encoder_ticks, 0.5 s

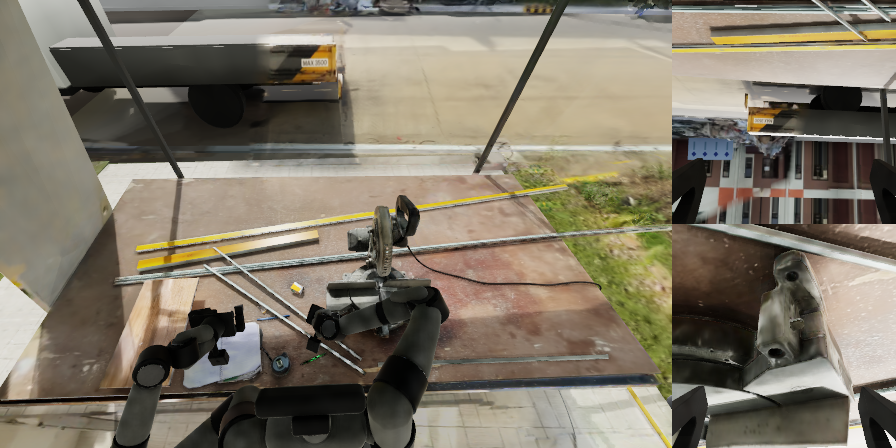R joints -78 28 -104 -118 -45 37 -70, 364 -28 147, 41 -21 -89, 45 89 0, 79. L joints 51 70 126 -142 6 -66 -69, 283 260 418, 80 1 -60, -3 100 -3, 89. Camera -119 -39 1187, 68 -3 -73, -6 -100 -1
1162,2366,869,702,1540,2463,1246,79,2624,2842,3485,434,2111,1295,1266,89

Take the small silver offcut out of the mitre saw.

1122,2518,847,673,1484,2310,1340,80,2624,2842,3485,434,2111,1295,1266,89
